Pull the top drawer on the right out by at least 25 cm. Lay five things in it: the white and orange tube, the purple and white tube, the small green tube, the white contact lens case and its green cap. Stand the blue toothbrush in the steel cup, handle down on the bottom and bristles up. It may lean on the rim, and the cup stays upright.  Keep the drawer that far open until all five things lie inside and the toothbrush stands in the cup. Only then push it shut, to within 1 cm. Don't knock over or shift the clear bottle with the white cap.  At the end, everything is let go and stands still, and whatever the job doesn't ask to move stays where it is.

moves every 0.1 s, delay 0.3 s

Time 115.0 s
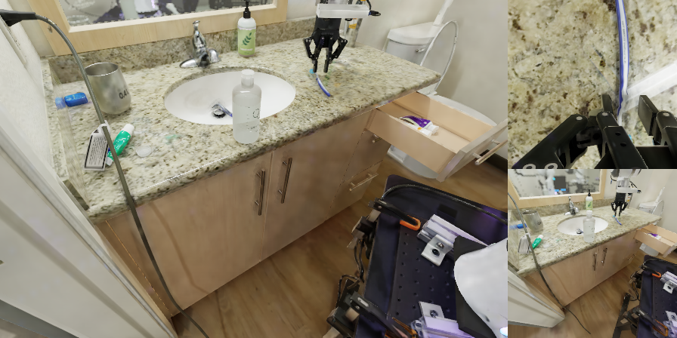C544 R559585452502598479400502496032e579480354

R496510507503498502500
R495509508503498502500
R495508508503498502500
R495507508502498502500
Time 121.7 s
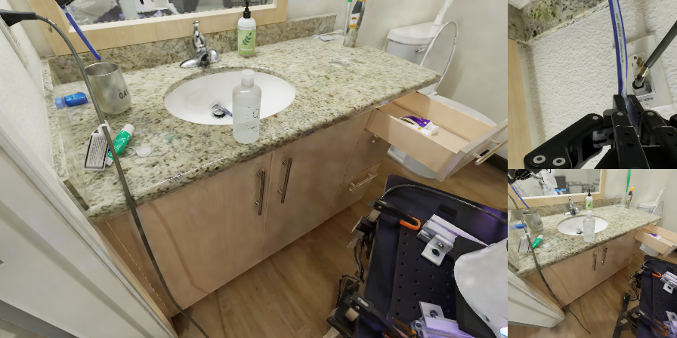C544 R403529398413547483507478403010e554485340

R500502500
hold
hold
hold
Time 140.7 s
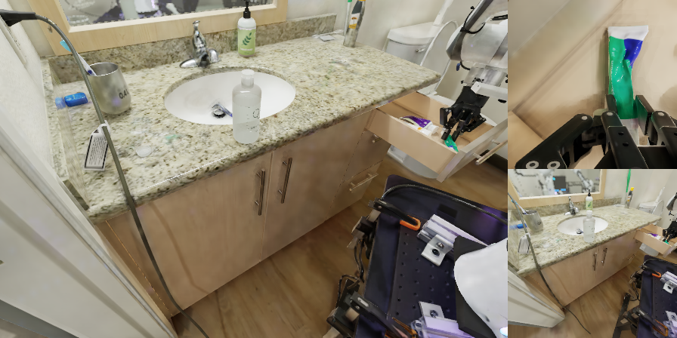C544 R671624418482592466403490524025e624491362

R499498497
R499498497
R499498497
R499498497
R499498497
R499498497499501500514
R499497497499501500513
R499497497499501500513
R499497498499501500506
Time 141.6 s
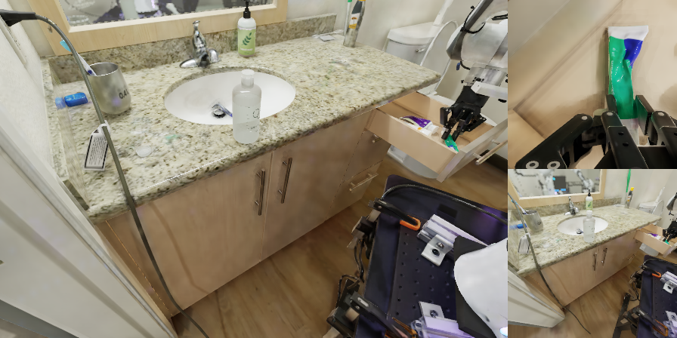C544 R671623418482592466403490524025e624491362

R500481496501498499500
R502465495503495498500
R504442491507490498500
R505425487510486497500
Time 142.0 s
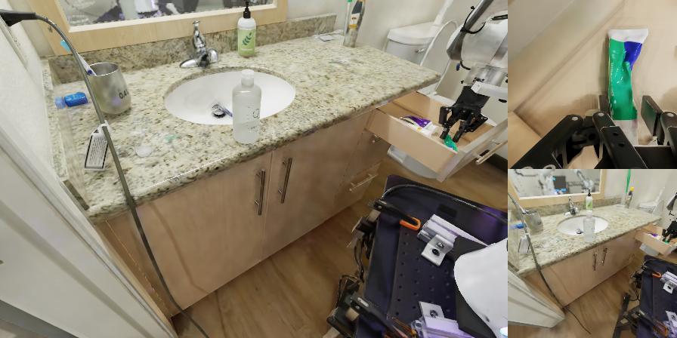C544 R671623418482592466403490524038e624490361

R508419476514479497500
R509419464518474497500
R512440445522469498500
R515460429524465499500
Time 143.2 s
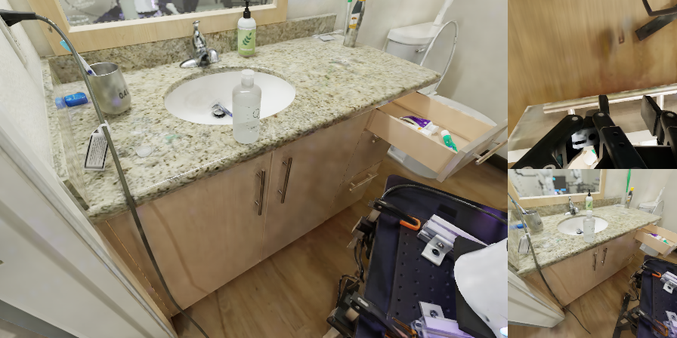C544 R684597384493600502410495458038e626451328

R505530515504496498500
R502515527504498497500
R499507533504499497500
R494505539505500498500
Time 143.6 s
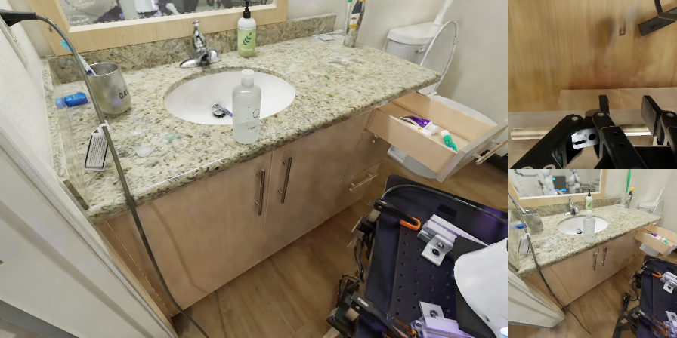C544 R681612380489599509415496447038e633455331

R489506544506501499500
R480507559508501501500
R472507571509501502500
R467507578510501502500
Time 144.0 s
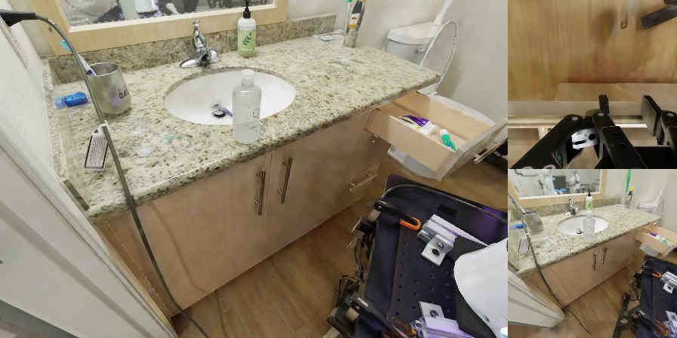C544 R678613386489599511417496445038e633457334

R465507581510502502500
R465507581510503503500
R465507581510503503500
R466508580510503503500
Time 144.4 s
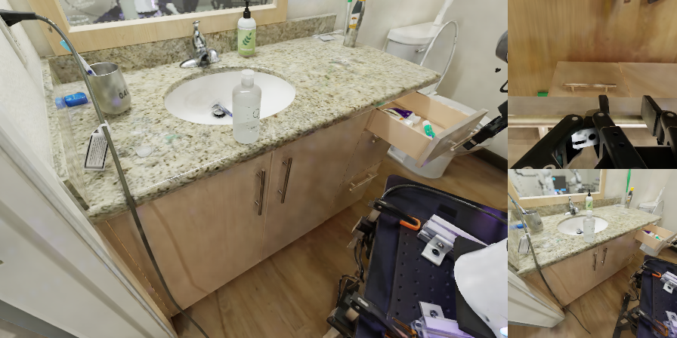C544 R668613401484597517417497444038e633460337

R467508580510503503500
R471508573509503503500
R475508568509503502500
R482508557507503501500
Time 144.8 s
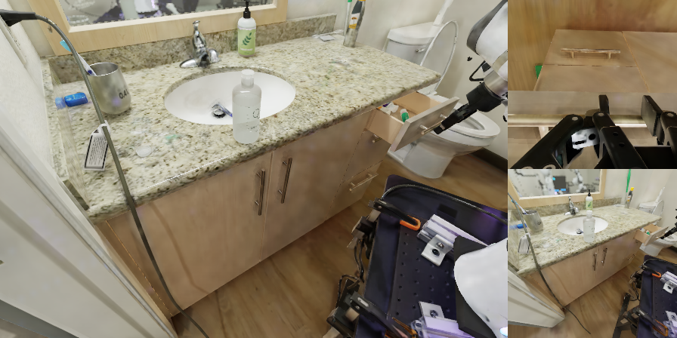C544 R655613420480595525417497444038e631464342

R488508548506504500500
R492508541505504500500
R494508538504504499500
R495508536504504499500
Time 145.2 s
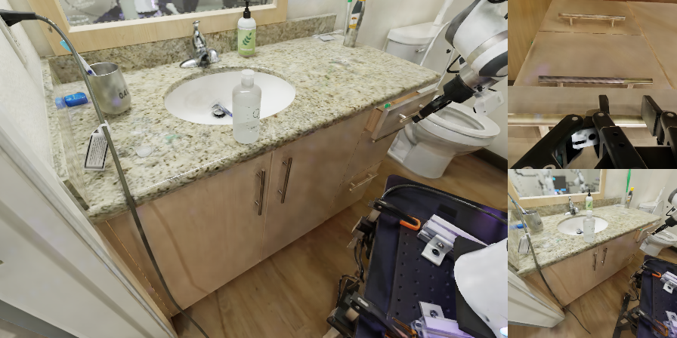C544 R646613435476592530418497443038e630468347

R494508537504504499500
R493507536504504499500
R493507536504504499500
R497507530503504499500
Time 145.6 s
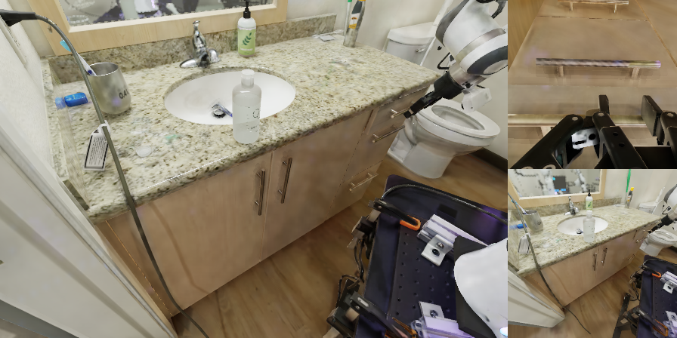C544 R642614442475591532418497443038e629471349

R500507524503503498500
R501505523503503498500
R501504522503502498500
R501504521503502498500
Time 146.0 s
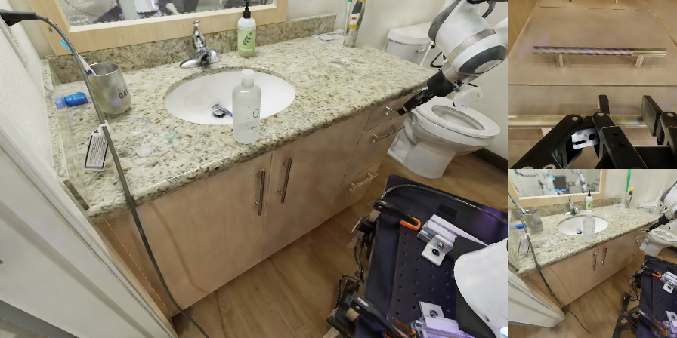C544 R639614446474591533417497444038e629473351

R501504521503502498500
R501503521503502498500
R501503521503502498500
R501502520503502498500
R500501519503502499500
R500500519503502499500
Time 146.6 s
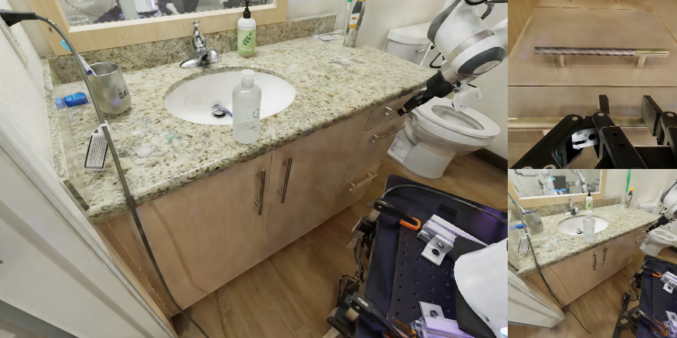C544 R640615447475591533417497444038e629474352

R500499517503502499500
R499497516503502499500
R499496516503501500500
R498496515
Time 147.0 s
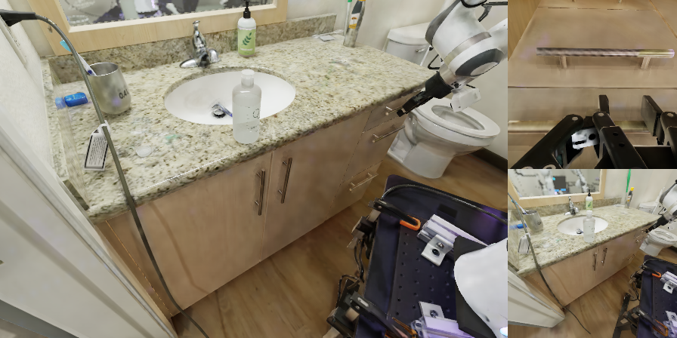C544 R640616448475591533417498445038e628475352

R498495514
R497495514
R497494513
R497494513
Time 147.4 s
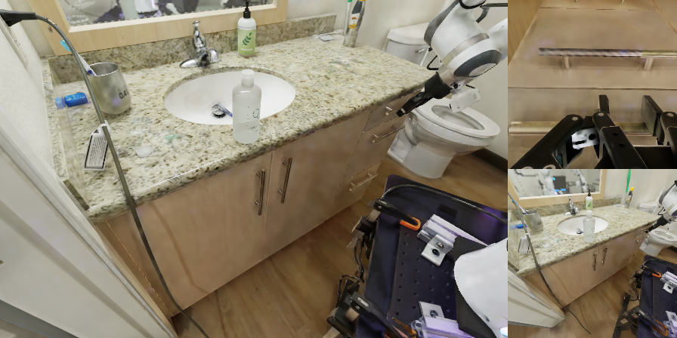C544 R641617448476591534416498445038e628476353

R497494513
R497494513
R497494513
R496494513
R496494513
R496493512
R504491501
R512489489502501500500
R519480477500501498514
R526472465497500497514
R528461456493499495532
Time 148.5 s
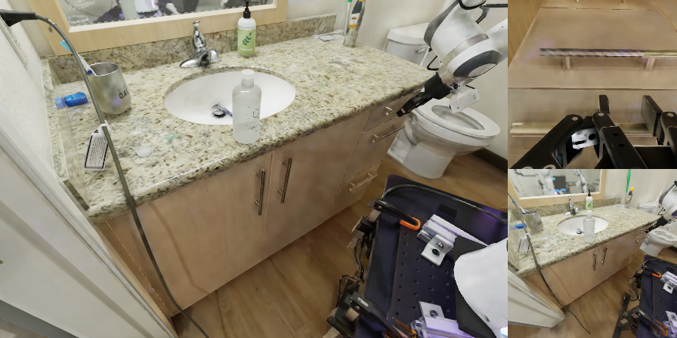C544 R641617449476591534416499446038e628476353

R525454448488499493523
R518456445485499494537
R512461444484500494530
R507477449487500496521
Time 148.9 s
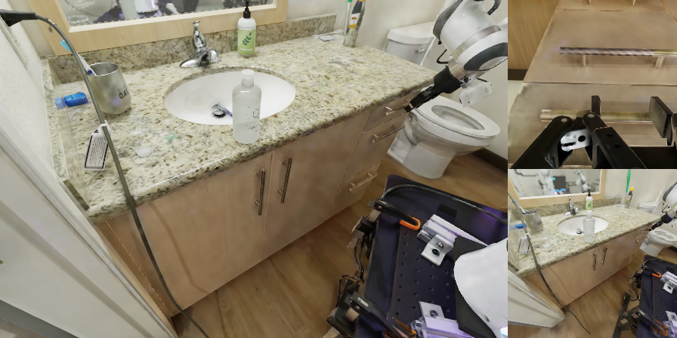C544 R647610448480592535416502446055e627472350

R506492453489501498512
R506503457491501500500
R508509460492500501500
R508509463493500501500
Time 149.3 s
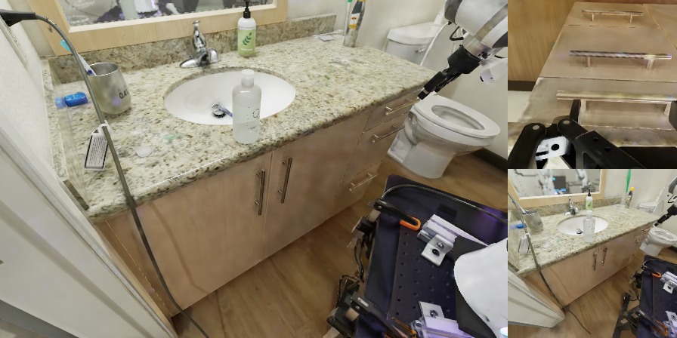C544 R650597444486595528416504446086e620463345

R508508465493500501500
R506505470495500501500
R503503478496500501500
R500500487
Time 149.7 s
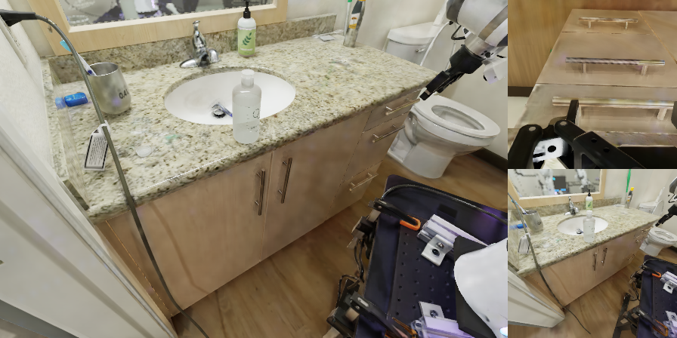C544 R650597440487596525416502446088e619461344

R499499494
hold
hold
R500502502
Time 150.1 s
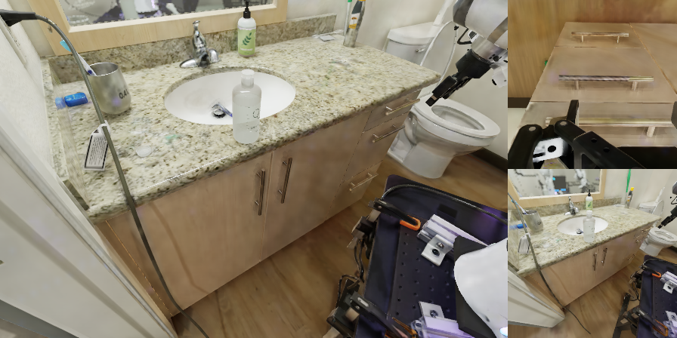C544 R652598433486597520416499446088e620460342

R500502503
R500502503
R500502503
R500502503
R500502503
R500502502
R501502502
R501502502
R502502502
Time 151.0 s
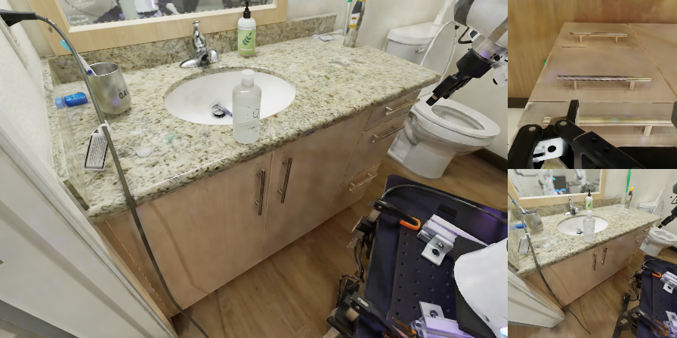C544 R651598433486597520416499446088e620459341

R501502502
R501502502
R501502502
R501501502
R501501502
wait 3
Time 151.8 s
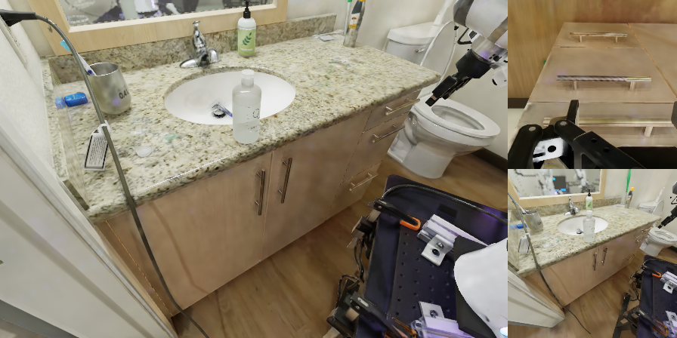C544 R651598433486597520416499446088e620459342

hold
hold
hold
hold
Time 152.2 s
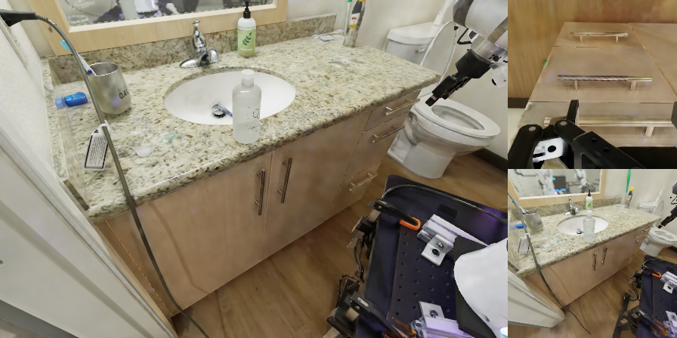C544 R651598434486597520416499446088e620460342

done
